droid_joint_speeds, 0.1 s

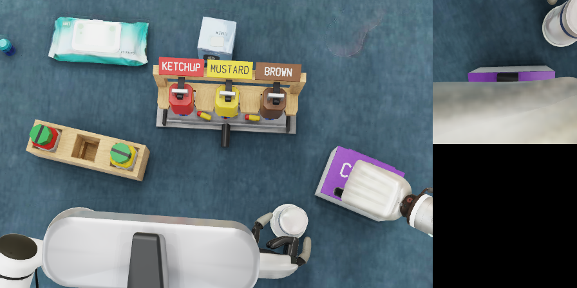R joints 51 -55 -17 -95 -113 51 -12, 300 -252 118, -21 -5 -98, 38 91 -13, 39, tips -19 93 122, -34 131 145, -32 81 87, -42 81 67, -56 83 55. L joints -42 -116 -16 -72 156 37 64, 238 -113 79, 69 -38 -61, -49 -87 -1, 75, tips -2 81 134, 11 149 146, 18 80 84, 35 78 77, 50 82 63. Camera 205 21 1124, 18 1 -98, 5 -100 0

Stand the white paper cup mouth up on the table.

[0.00, 0.00, 0.00, 0.00, 0.00, 0.00, 0.00, 0.56, 0.000, 0.000, 0.000, 0.000, 0.000, 0.000, 0.000, 0.000, 0.000, 0.000, 0.000, 0.000, 0.000, 0.000, 0.000, -0.24, -0.15, -0.07, 0.39, -0.03, 0.17, -0.17, 0.23, 0.000, 0.000, 0.000, 0.000, 0.000, 0.000, 0.000, 0.000, 0.000, 0.000, 0.000, 0.000, 0.000, 0.000, 0.000]
